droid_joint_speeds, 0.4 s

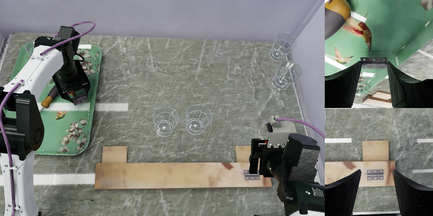R joints -9 41 32 -38 -3 -8, 212 -332 111, 68 -4 -73, 0 -100 6, 61. L joints -8 134 114 -64 -5 -35, 448 247 39, 12 8 -99, 47 -88 -1, 48. Camera -5 3 856, 45 -5 -89, -1 -100 6

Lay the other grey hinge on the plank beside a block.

[0.00, 0.00, 0.00, 0.00, 0.00, 0.00, 0.28, 0.00, 0.00, 0.01, 0.00, 0.00, 0.00, 0.53]
